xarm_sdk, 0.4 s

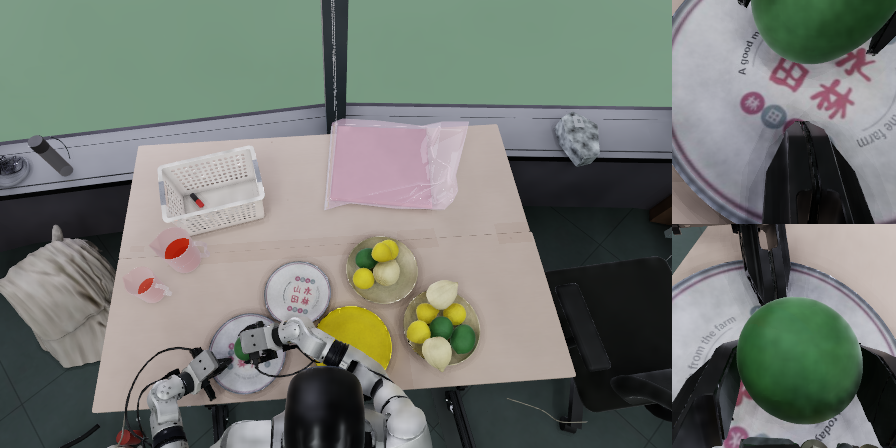R 205 212 49, -14 82 -55, 96 26 14, 62. L 177 260 15, 50 -62 -60, -80 -61 -4, 0. Camera 22 -19 1097, 44 1 -90, 0 -100 -1
right.set_servo_cartesian([205.2, 212.1, 49.3, 165.6, -55.4, 117.0])
right.set_gripper_position(625)
left.set_servo_cartesian([177.3, 259.5, 15.4, -176.6, -52.7, -55.4])
left.set_gripper_position(0)

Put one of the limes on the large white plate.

right.set_servo_cartesian([192.3, 230.5, 33.3, 165.2, -56.0, 118.7])
right.set_gripper_position(758)
left.set_servo_cartesian([170.8, 260.1, 5.7, -180.0, -51.3, -51.7])
